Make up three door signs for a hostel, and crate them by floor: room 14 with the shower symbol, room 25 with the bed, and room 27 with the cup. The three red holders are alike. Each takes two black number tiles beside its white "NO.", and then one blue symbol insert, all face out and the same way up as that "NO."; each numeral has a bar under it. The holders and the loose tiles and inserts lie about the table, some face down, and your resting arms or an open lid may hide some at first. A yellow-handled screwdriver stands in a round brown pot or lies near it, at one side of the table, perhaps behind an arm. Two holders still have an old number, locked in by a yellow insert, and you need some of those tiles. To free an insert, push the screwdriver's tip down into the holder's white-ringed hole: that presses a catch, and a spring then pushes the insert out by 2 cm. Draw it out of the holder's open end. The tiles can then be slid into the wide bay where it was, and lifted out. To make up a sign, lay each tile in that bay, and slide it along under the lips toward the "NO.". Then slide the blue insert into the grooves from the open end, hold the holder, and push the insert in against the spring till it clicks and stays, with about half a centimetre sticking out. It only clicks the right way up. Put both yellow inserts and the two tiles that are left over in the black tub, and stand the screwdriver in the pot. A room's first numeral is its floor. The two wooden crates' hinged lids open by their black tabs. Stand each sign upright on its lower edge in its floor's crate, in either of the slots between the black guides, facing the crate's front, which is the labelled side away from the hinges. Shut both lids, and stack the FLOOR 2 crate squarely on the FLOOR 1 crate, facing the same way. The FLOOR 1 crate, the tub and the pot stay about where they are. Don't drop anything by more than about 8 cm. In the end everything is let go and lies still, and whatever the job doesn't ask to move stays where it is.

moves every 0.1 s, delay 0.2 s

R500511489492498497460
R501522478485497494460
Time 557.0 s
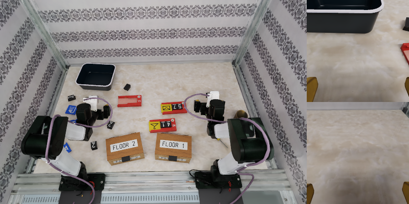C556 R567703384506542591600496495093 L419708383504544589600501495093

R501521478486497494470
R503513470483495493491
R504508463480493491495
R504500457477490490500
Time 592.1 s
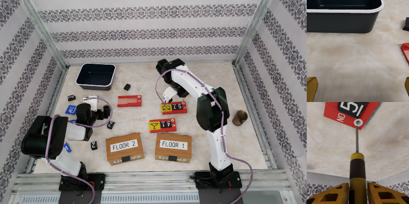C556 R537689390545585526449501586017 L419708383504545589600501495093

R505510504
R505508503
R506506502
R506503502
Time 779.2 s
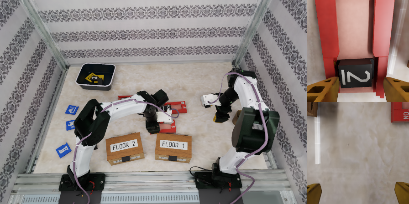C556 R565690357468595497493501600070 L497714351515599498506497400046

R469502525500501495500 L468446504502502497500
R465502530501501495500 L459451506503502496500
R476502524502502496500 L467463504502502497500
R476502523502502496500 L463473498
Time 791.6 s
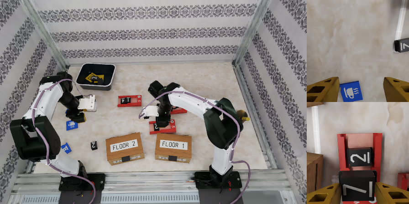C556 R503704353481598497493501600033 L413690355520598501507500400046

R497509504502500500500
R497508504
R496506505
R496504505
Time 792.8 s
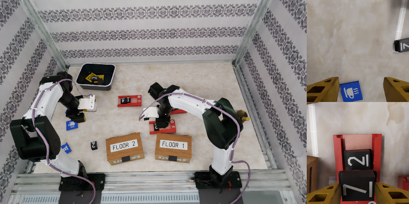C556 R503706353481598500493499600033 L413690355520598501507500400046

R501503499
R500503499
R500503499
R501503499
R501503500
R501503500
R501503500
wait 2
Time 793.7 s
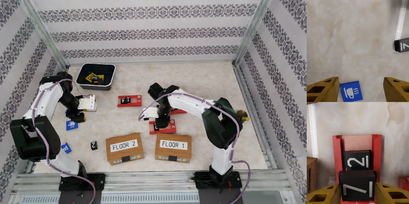C556 R503707353481598499493499600033 L413690355520598501507500400046

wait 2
R491500500
R483501499499500500500
R473501499
R468496502
R471492504
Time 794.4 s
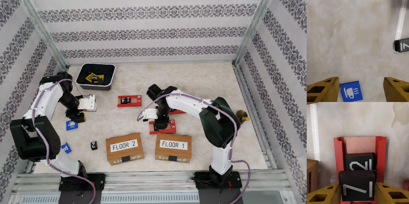C556 R501709352483598497492501600033 L413690355520598501507500400046

R478495505501501502500
R484499504
R487502504
R489499503
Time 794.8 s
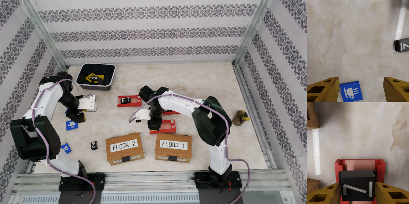C556 R493710352482598497491502600033 L413690355520598501507500400046

R489498504502501503500
R490498506502501503500
R491500506502500503500
R492503505502500503500
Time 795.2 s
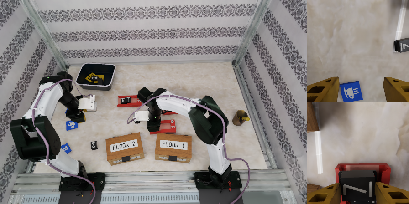C556 R492712351484599495492503600033 L413690355520598501507500400046

R493503504
R493503504
R496503501
R497502500
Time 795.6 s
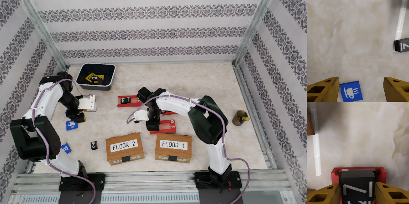C556 R491713353482598497492502600033 L413690355520598501507500400046

R497501500
R497501500
R497501500
R497501500
R498501499
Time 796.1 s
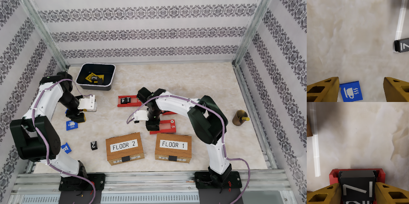C556 R491713353481598497492501600033 L413690355520598501507500400046

hold
hold
hold
hold
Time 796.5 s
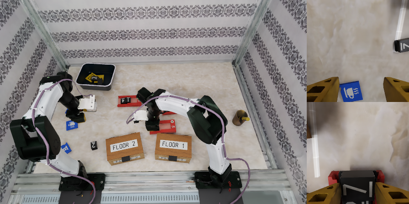C556 R490714353481598498492501600033 L413690355520598501507500400046

hold
R501501501
R502503503
R502504503
R504505502
R508504502
R512502503
R510498504
R510495506
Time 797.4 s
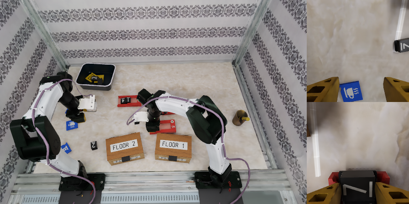C556 R491716352482598497492502600033 L413690355520598501507500400046

R513495506
R515495506
R515495507
R517496507
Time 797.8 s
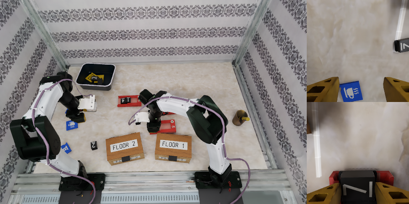C556 R492716352480598495491503600033 L413690355520598501507500400046

R518498506502501498500
R520499506502502498500
R519499505502502497500
R518499504501502497500
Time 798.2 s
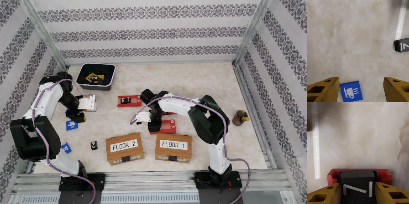C556 R493716352478597496491502600033 L413690355520598501507500400046

R517499504501501496500
R517499504501501496500
R517499504501501496500
R517499504501501496500
R516499503501501496500
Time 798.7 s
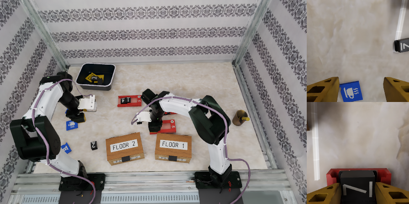C556 R493716353477597496491502600033 L413690355520598501507500400046

R512499501500501496500
R507499499500500497500
R505499497
R504499497
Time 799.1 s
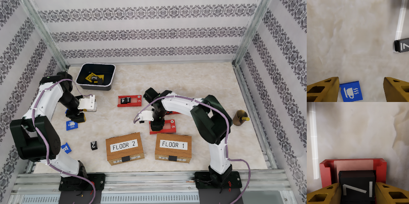C556 R496716354478598498493501600033 L413690355520598501507500400046

R503499497
R501499498
R500498498
R499498498
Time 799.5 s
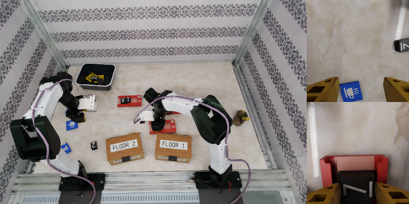C556 R497716354480598498492501600033 L413690355520598501507500400046

R499499498
R498499499
R498499499
R498499499
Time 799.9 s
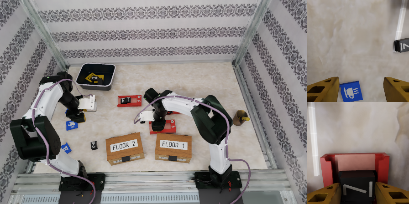C556 R498716354481598498492501600033 L413690355520598501507500400046

R498499499
R498499499
R498499499
hold
R498499500500500500514
R498499500500500500514
R498499501501500501509
R495498504
R495498505502500502500
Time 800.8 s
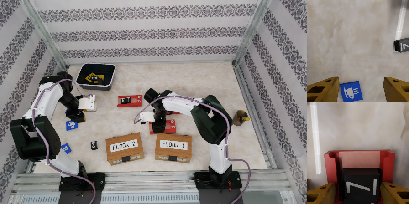C556 R499717352483598496492503600046 L413690355520598501507500400046

R494497506503500502500
R501487500500500499500
R508477493497499496500
R514456499498495493500
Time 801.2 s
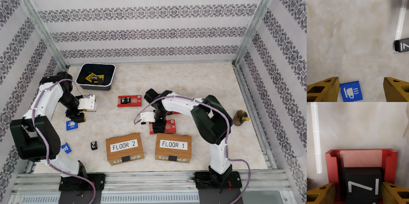C556 R499717352483598495492503600046 L413690355520598501507500400046

R517437507500491492500
R521443519502489492500
R528458526501489492500
R534476527499490490500
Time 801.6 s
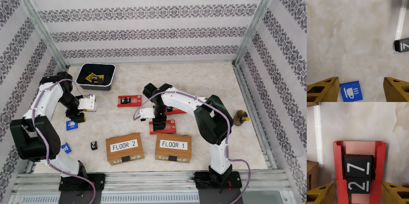C556 R500706354487599495489504599046 L413690355520598501507500400046

R528490520497491490500
R523499522497491490500
R521504525496491490500
R521502533498492491500
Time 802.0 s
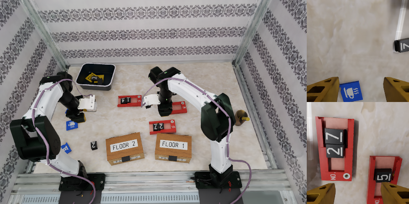C556 R507693365491600500483498599046 L413690355520598501507500400046

R518502529498494493500
R516512526498495493516
R512521520497496494516
R509527520497496494509
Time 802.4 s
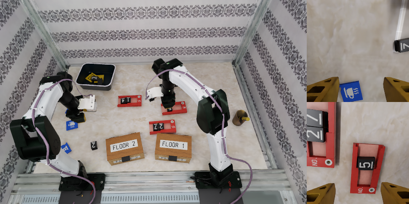C556 R512691376495600502479497598050 L413690355520598501507500400046

R507526519498497495500
R506522521500498497500
R503516517
R500516513
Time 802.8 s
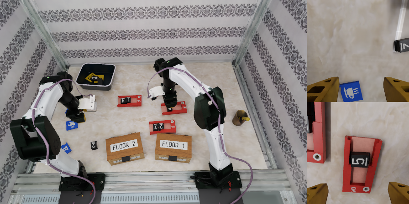C556 R515697380500600500476500597062 L413690355520598501507500400046

R498517510500499499500
R498520508
R499523505
R500526504497500498500
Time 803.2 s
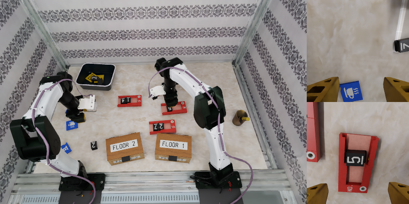C556 R515697382499600502476498597062 L413690355520598501507500400046

R501527502496500498500
R500524503497500498500
R501522502497500498500
R501521502497500498500
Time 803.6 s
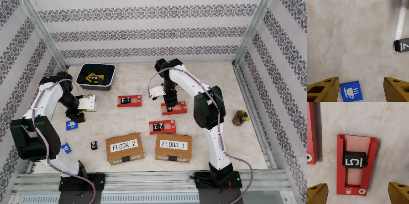C556 R515699382499600502476498597062 L413690355520598501507500400046

R501520502497500498500
R501519502497500498500
R501518502497500498500
R501516502497500498500
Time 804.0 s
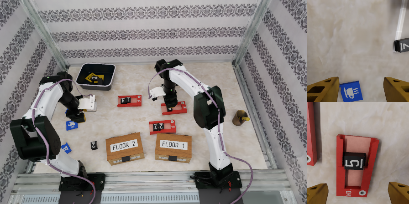C556 R515701382499600501476498597062 L413690355520598501507500400046

R501511501
R501504501
hold
R501498500
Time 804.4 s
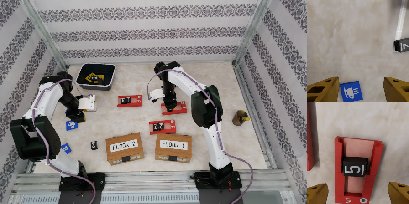C556 R515705383501600498477502597062 L413690355520598501507500400046

R500498500
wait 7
R500504503502503502500
R500510507504507503500
R502516506503508502500
R502514505503508502500
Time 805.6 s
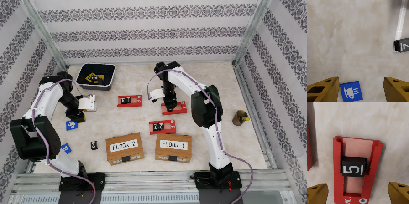C556 R515707383501600498477502597062 L413690355520598501507500400046

R501511505503507503500
R501510503503506502500
R500505503503505502500
R499502503502504502500
